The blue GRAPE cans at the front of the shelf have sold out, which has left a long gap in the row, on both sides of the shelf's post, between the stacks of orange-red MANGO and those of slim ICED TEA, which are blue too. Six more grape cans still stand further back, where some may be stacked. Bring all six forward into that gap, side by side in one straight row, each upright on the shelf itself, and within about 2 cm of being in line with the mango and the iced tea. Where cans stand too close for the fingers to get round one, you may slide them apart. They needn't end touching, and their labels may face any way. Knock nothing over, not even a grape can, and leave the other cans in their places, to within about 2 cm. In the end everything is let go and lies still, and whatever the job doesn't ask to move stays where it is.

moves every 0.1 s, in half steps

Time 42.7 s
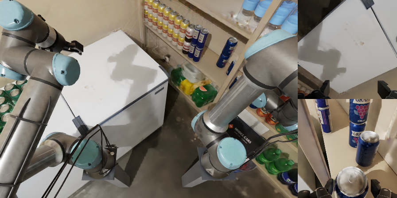C558 R641715418479570568596500529070 L414627390499587550400499499087

R506464472500506500500
R506464468500510500500
R504466466500514500500
R504466464500516500500
R504468464500518500500
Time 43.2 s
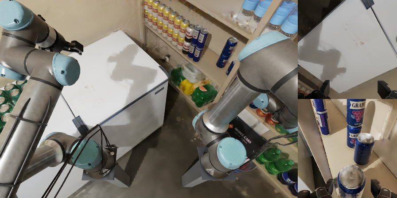C558 R641709413483570569597499524070 L414627390499587550400499499087

R504468462498520500500
R502470464500520500500
R502470464500522500500
R500472462500522500500
R500472462500524500500
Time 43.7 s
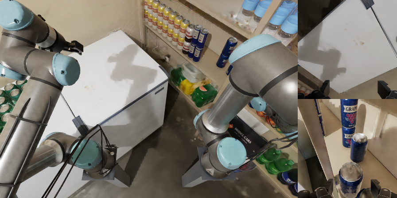C558 R642705408491570571599499514070 L414627390499587550400499499087

R500472460500524500500
R498472460500526500500
R498474462500524500500
R498478466498522500500
R499484476498516500500
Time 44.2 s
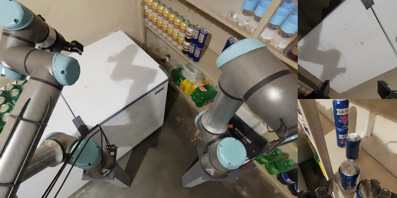C558 R642701403499570571600499502070 L414627390499587550400499499087

R499490484498510500500
R499496490
R500498494
hold
hold
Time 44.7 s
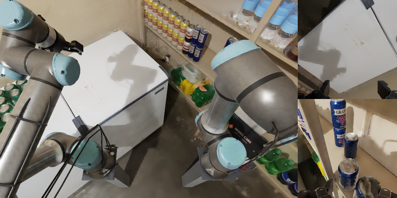C558 R642699401502571571600499498070 L414627390499587550400499499087

hold
R496502502
R486504507496500502500
R471508514492502504500
R453512523486504505500
R436514532482506505500
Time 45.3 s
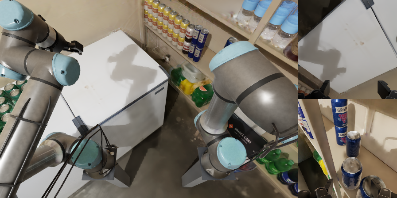C558 R639700401501572569600501497070 L414627390499587550400499499087

R420514539478510503500
R406512542476512501500
R394508544476518499500
R385500547478522495500
R379490547482526493500
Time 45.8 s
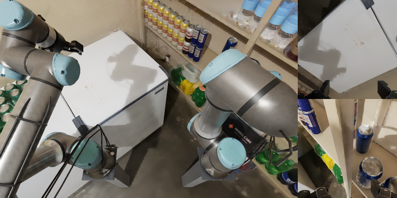C558 R624703408505581558599501489070 L414627390499587550400499499087

R373478548487528491500
R369466546495532488500
R366454542503534488500
R366446538511534487500
R368438534517534489500
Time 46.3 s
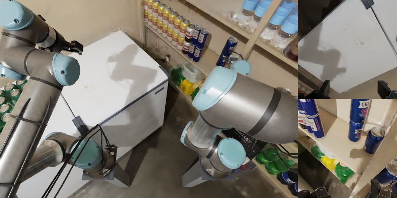C558 R604698414519582554596495473070 L414627390499587550400499499087

R371432528523532491500
R377430521526530494500
R389432517528526496500
R402438510526522498500
R418448507524518501500
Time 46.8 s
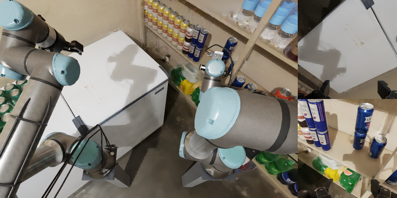C558 R588690417530575559591496459070 L414627390499587550400499499087

R440460504518512501500
R460472504512508501500
R476482503508504500500
R488490503
R494494502
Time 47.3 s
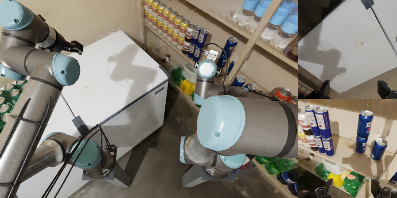C558 R581685417533571562589499454070 L414627390499587550400499499087

R496496502
hold
hold
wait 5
R509498513
R531494552508502498500
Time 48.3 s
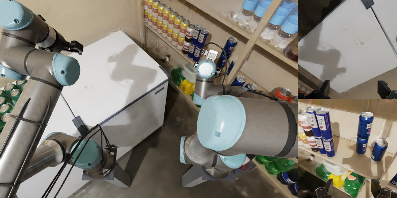C558 R581684418533570563589499454070 L414627390499587550400499499087

R566488602516504495500
R611488656525508490500
R654496695531510486500
R632502660527508488500
R658516667529510484500
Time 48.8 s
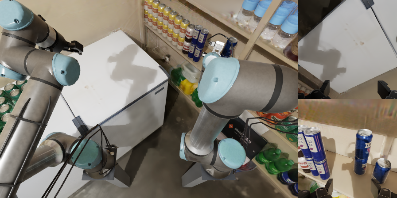C558 R597683439539561570587501451070 L414627390499587550400499499087

R676534660531510482500
R689548651531512478500
R684556629529510478500
R650552593523510483500
R604540558515506487500
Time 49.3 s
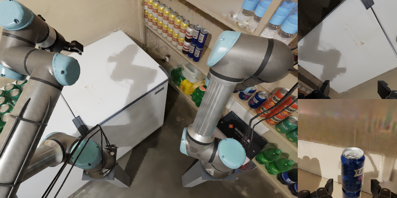C558 R622689460548545575584500446070 L414627390499587550400499499087

R562526530510504493500
R533514514504502496500
R516508507
R508504504
R504502502
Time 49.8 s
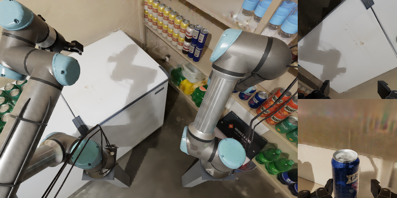C558 R628691463550542576584500445070 L414627390499587550400499499087

hold
hold
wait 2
R499502510500496500507
R501502522500494500507
R502504534500490500507
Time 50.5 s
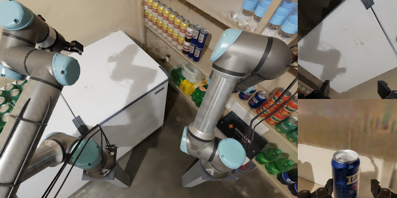C558 R628691465549542576584499446073 L414627390499587550400499499087

R502504534500490500507
R506504536500492500500
R508504536500494500500
R510506535
R512506533
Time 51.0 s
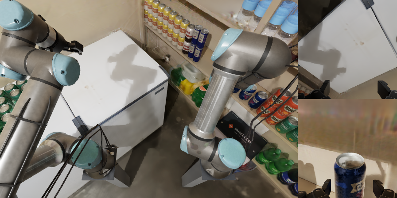C558 R629692470546542578586499449078 L414627390499587550400499499087

R512506531
R512504527500498500500
R510504525
R509504523
R507502522500498500500
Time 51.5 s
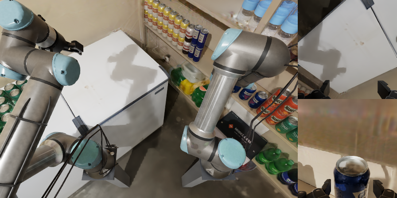C558 R631693474546542579587499450078 L414627390499587550400499499087

R507502520
R507502518
R505502514
R505502510500498502460
R502502506500498502460
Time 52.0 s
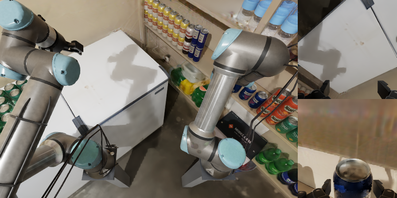C558 R632693476545542579587499451078 L414627390499587550400499499087

R502502504500498500460
hold
R500500502500500500460
R500498500500500500460
R500486500500500500460
